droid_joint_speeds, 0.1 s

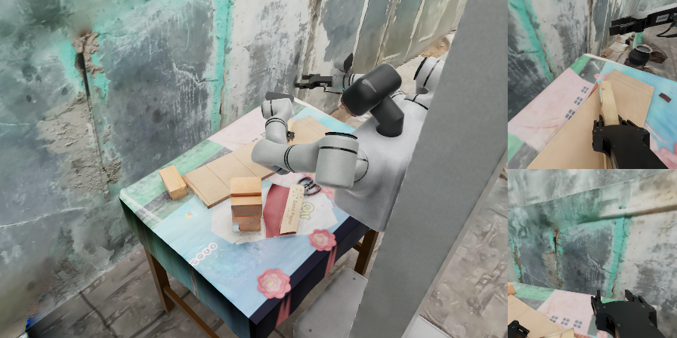R joints 10 115 -56 -86 -110 -51 122, 516 -329 184, 93 25 -27, 25 -97 -2, 64. L joints -67 -122 102 53 135 60 -164, 432 -126 62, 28 -52 -81, -88 -48 0, 38. Camera -319 825 1040, 50 -53 -69, -72 -69 0

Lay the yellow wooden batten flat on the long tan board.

[0.00, 0.00, 0.00, 0.00, 0.00, 0.00, 0.00, 0.00, -0.01, -0.03, 0.11, -0.12, -0.04, -0.17, -0.01, 1.00]
